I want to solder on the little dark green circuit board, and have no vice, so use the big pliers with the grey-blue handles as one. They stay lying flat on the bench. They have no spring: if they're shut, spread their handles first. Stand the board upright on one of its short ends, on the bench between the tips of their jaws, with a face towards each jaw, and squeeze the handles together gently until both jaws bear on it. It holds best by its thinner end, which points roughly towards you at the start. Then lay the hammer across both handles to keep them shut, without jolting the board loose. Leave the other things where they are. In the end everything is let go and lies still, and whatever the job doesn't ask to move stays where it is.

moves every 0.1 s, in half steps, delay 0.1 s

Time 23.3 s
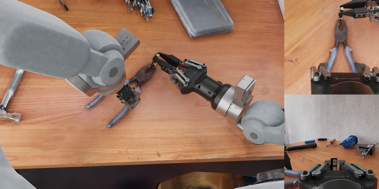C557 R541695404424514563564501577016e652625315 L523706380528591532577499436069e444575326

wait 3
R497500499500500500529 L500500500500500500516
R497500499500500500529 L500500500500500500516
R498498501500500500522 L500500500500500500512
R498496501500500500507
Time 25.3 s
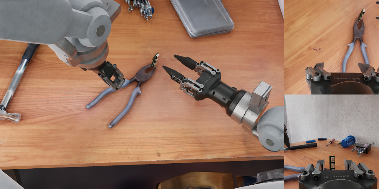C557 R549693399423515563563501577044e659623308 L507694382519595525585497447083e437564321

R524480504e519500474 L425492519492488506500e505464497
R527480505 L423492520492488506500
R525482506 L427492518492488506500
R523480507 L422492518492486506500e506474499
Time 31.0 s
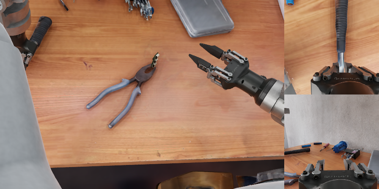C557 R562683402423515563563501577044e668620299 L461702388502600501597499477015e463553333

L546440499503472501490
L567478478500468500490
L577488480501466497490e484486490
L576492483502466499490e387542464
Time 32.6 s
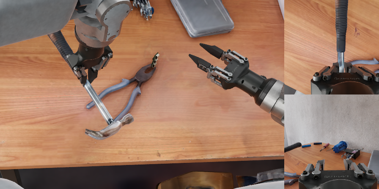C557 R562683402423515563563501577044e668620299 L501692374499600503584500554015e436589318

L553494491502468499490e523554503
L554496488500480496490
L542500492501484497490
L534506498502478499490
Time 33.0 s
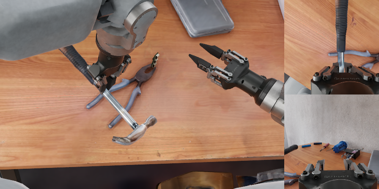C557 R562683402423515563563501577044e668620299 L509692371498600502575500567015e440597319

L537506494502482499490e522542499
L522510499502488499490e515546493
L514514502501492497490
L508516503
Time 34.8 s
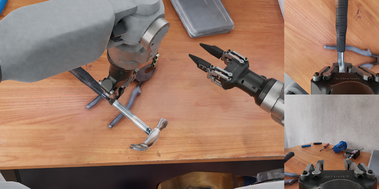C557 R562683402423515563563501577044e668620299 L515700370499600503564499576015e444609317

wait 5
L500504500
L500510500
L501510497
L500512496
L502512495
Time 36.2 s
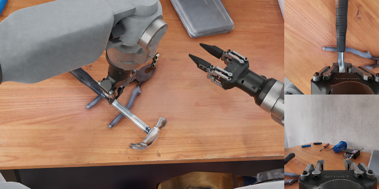C557 R562683402423515563563501577044e668620299 L514702371499600504564498577015e444610317

L504506494
L503502497
L503502497
L502502495
L503502497
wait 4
L499500498498500501531
L499500498498500501531
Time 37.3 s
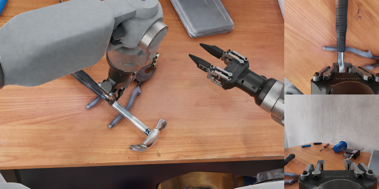C557 R562683402423515563563501577044e668620299 L515703370499600503564499576018e445611316

L500500500500500500526
L497502499500498500509
hold
hold
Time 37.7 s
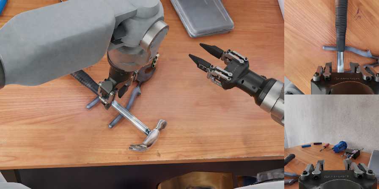C557 R562683402423515563563501577044e668620299 L515702370499600503564499577044e445611317

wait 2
L500494500
L500486500
L500454500
L501428502
L493406494
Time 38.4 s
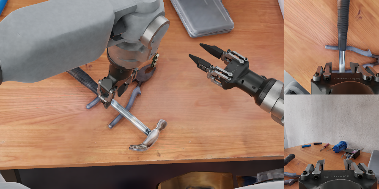C557 R562683402423515563563501577044e668620299 L515697370498600502564499577044e444609317

L484402479
L489438485
L501476497
hold
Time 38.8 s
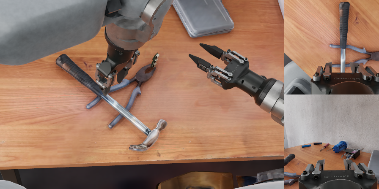C557 R562683401423515563563501577044e668620299 L513682368499600503564498577044e439602316

hold
hold
hold
hold
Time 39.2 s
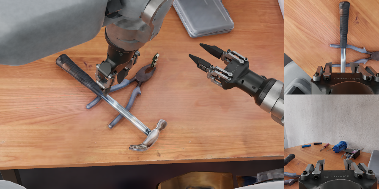C557 R562683401423515563563501577044e668620299 L513682368499600503564498577044e439602316

hold
hold
hold
hold
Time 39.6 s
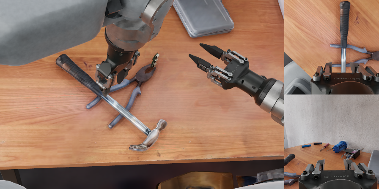C557 R562683401423515563563501577044e668620299 L512683367499600503564499577044e439602317

hold
hold
hold
hold
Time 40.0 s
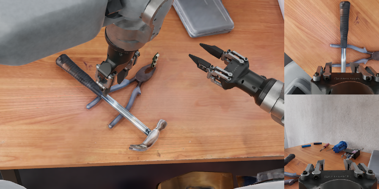C557 R562683401423515563563501577044e668620299 L513683367499600503564499577044e439602317

done
